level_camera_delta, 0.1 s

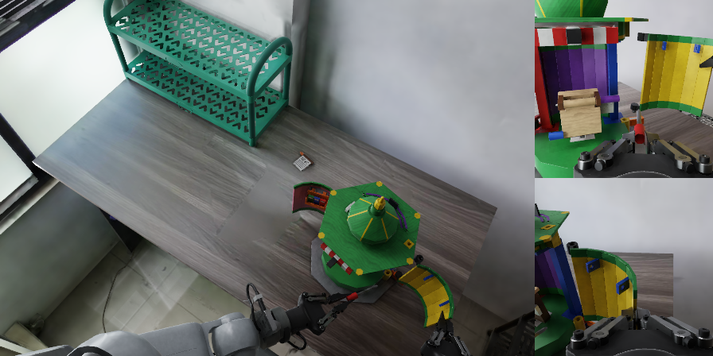R 370 929 224, 27 45 85, 94 7 -34, 4. L 187 986 274, 89 25 39, 40 0 -91, 14. Camera 1073, 0 86 52, 100 0 0

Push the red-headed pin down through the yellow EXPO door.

R490504503501502503496 L500500500500500500486
